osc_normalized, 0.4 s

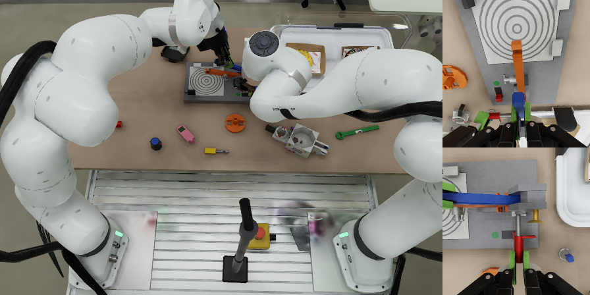R 439 -64 81, 26 -1 -97, -1 -100 1, 12. L 522 15 120, -1 -34 -94, 100 0 -1, 12. Camera -208 25 1051, 42 1 -91, 2 -100 0

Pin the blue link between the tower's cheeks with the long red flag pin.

[0.071, 0.000, -0.001, 0.000, 0.000, 0.000, 1.00, 0.000, 0.000, 0.000, 0.000, 0.000, 0.000, 1.00]
